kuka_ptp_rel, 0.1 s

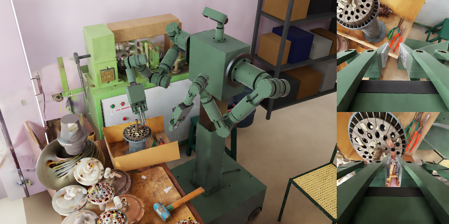R joints 151 -114 70 72 31 -118 -39, 453 -81 235, 1 42 -91, -100 3 0, 11. L joints -107 -118 141 -119 -9 128 17, 335 49 225, 8 -41 -91, -98 -17 0, 25. Camera 1213 1297 1374, -46 -68 -56, -83 56 0

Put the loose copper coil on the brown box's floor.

R: PTP_REL {A1 0.01, A2 -0.02, A3 -0.02, A4 -0.13, A5 -0.02, A6 0.09, A7 -0.03}
R: GRIP(4.8)
L: GRIP(27.0)
